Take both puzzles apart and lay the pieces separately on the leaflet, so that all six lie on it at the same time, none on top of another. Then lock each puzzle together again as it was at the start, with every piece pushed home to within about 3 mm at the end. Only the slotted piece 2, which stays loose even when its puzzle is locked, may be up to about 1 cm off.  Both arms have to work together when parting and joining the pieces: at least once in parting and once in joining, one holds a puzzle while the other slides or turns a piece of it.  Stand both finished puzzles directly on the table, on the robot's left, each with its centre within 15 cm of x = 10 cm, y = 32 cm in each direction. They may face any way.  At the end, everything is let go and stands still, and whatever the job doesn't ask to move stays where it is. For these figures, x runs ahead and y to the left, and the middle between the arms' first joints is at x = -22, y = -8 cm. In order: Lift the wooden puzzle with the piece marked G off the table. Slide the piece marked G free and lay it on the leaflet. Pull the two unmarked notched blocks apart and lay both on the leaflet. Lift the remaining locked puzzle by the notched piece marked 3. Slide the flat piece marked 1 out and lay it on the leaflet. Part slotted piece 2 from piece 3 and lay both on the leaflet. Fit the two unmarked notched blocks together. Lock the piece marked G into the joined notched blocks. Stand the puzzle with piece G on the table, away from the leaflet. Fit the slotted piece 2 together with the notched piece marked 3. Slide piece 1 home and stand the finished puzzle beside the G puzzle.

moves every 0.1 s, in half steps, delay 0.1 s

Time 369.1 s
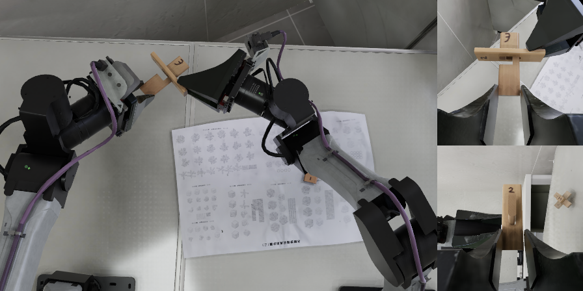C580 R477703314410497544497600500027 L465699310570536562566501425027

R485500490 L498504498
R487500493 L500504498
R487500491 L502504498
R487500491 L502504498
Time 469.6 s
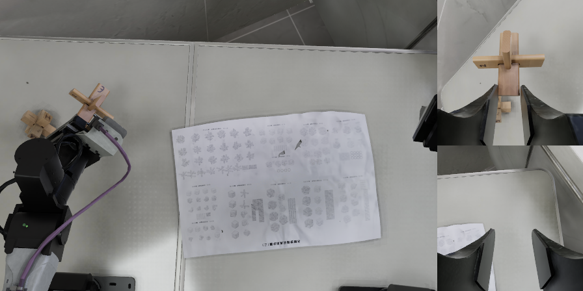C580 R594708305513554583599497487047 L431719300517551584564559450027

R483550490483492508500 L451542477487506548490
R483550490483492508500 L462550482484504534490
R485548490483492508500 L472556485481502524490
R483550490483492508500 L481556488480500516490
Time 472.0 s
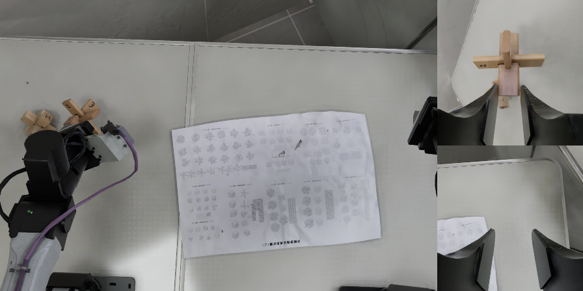C580 R593712304510558581599498489047 L425730298509566575547563439027

R494514497494498503500 L493520491494498501490
R496512496494498503500 L493520491494498503490
R496512496 L493522491494498503490
R496512496 L493522491494498503490
R496510496 L493522491494498501490
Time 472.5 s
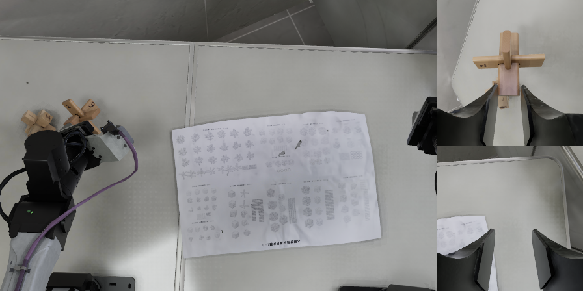C580 R593713304509559580599498490047 L425730298509566575547563439027

R496510496 L493522491494498501490
R496510496 L493522491494498501490
R496510496 L493522491494498503490
R496510496 L493520491494498503490
R496508498 L493518493494498503490
R498506498 L493516495
R498504498 L493514495
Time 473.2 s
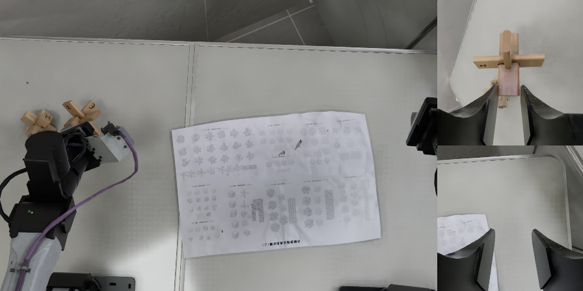C580 R592714303508560579600499490047 L425731297509567574547563438027

L493514495
L493512495
L495512494
L495512494
L493512495
L493512495
L495512494
L495512494
L493516495
L493520495494498501490
L493528493490498501490
L495534492488498501490
L495540491486498502490
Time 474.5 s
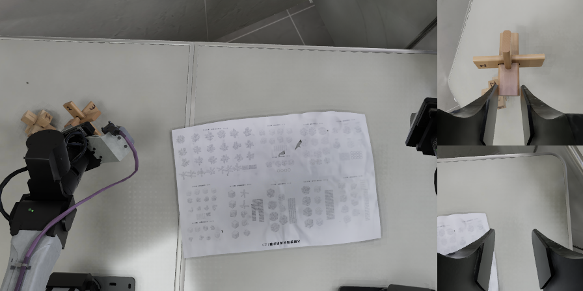C580 R592714303508561579600499491047 L425733297509568572547561436027

L495538491486498502490
L495532491488498501490
L495530492490498501490
L495528492490498501490
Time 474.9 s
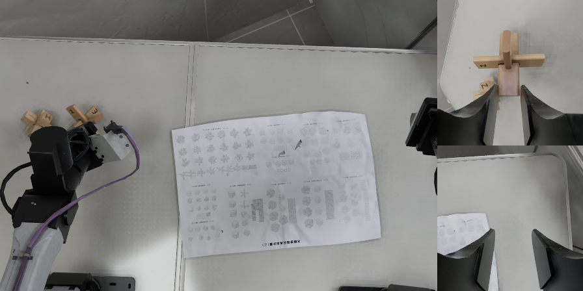C580 R592714303508561579600499491047 L425737297508572569547558434027

L495528492490498501490
L495526492490498501490
L495524492492498501490
L495522492492498501490
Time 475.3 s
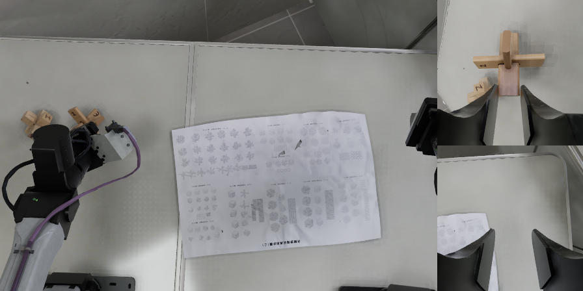C580 R592714303508561579600499491047 L425739296508574566547556432027

L495520492492498501490
L495516492494498501490
L495514492
L495514492
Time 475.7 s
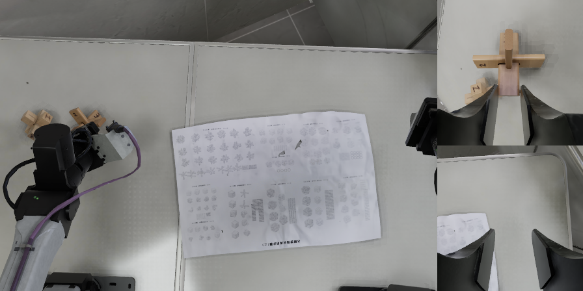C580 R592714303508561579600499491047 L425740296508575566547555431027

L495514492
L495514492
L495514492
L495514494
L495514492
L497512492
L499512492
L499512492
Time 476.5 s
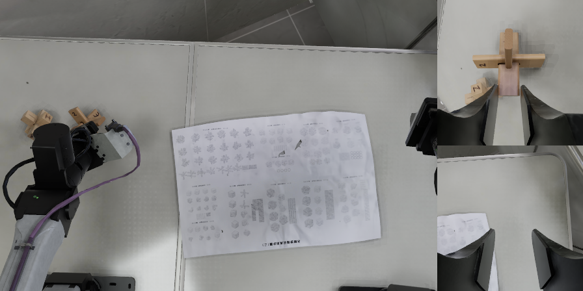C580 R592714303508561579600499491047 L424740296508575566547555432027

L499512490
L499512490
L499510494
L500506496498500500490
L500506496498500500526
L500506496498500500526
L500506496498500500524
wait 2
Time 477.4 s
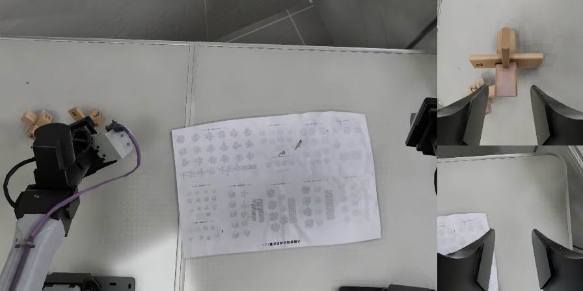C580 R592714303508561579600499491047 L424741296508576565547555431053

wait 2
L500494496
L499488492
L498476480
L497462470
L496444460
L497436454
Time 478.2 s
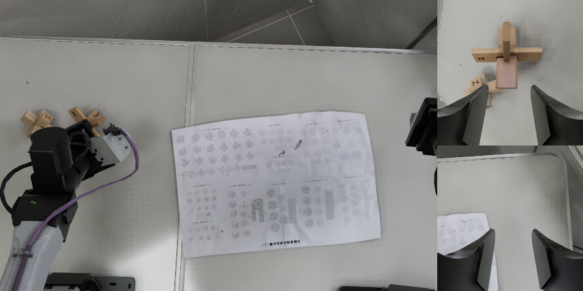C580 R592714303508561579600499491047 L423737293507575566548556432053

L497420458
L498402464
L499400472
L501412472
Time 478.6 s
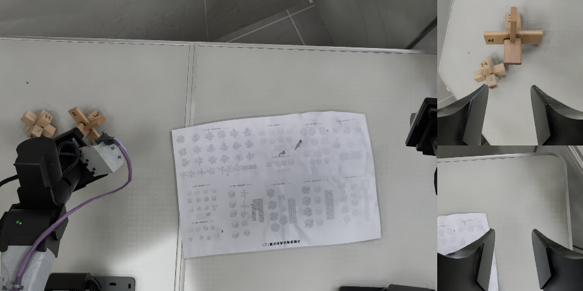C580 R592714303508561579600499491047 L422725288506574567548557433053

L503440473
L504458477
L504472483
L503474492
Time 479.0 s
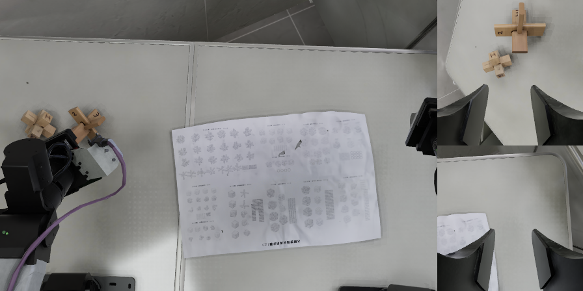C580 R592714303508561579600499491047 L422720285506577564548554431053

L504472498
L504468502506502499500
L504468504508502499500
L505466506508502499500
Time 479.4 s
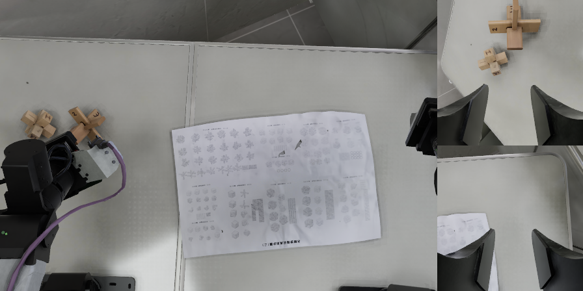C580 R592714303508561579600499491047 L422721284506578563548553430053

L505466506508502499500
L505468506508502499500
L505468506508502499500
L505468506508502499500
L505468506508502499500
L505468506508502499500
L505472506508502499500
L504482502
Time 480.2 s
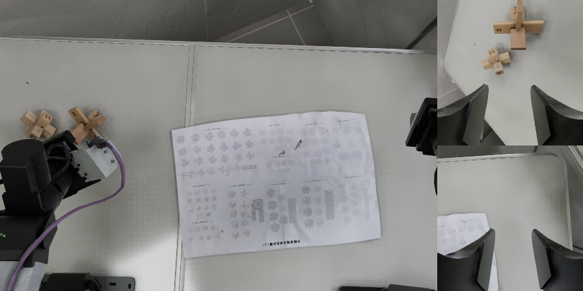C580 R592714303508561579600499491047 L422717285506576565548555432053

L504494500
L504500500
L504500500
L504500500
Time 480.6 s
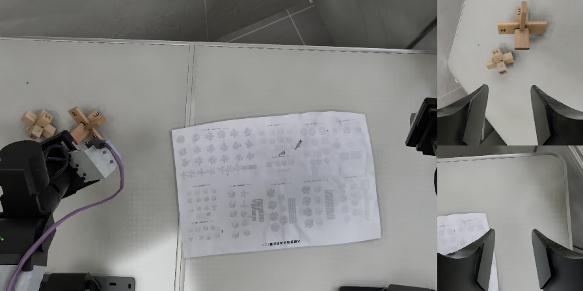C580 R592714303508561579600499491047 L422717284506575566548556432053

L504498500
L504500500
L504500502
L504498502
L504498502
L504498502
L504498502
L504498502
L504498502
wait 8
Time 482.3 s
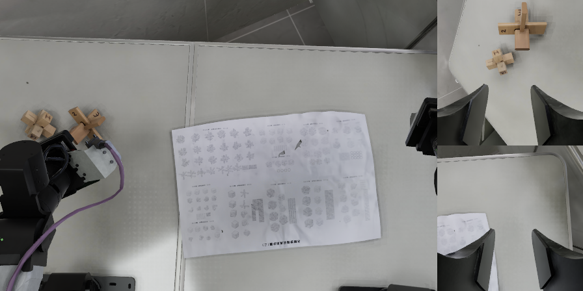C580 R592714303508561579600499491047 L422716285506575566548556432053

done
